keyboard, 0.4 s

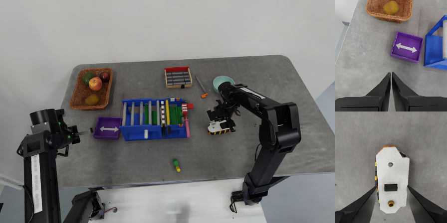R 250 809 484, 0 100 2, -22 -2 98, 47. L -355 639 339, -12 82 56, 97 -2 23, 0. Camera 865, -1 82 57, 100 1 0

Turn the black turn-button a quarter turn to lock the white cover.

R> f1 x1
